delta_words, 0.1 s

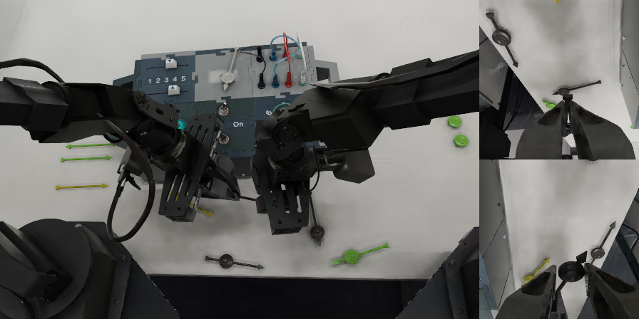R -15 593 224, -23 97 -4, 12 -1 -99, 23. L -60 598 236, 47 87 -13, 27 0 96, 2. Camera 706, -8 90 44, 100 8 0

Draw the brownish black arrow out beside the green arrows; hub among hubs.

R right 0 tipaway 0 close 3 L left 5 away 2 tipaway 0 close 2
